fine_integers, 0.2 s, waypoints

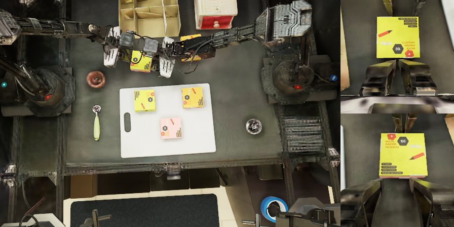R 93 59 22, 10 60 -79, 99 -16 1, 40. L 122 158 25, -10 -50 -86, -98 17 2, 4. Camera -312 13 1002, 20 -1 -98, -5 -100 0
9302,5854,2228,-20083,-17093,-6897,4027,12158,15769,2487,17281,-20472,4600,385

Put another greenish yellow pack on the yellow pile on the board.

9289,5841,2207,-20085,-17096,-6913,3988,12053,14778,2425,17286,-20446,4601,323
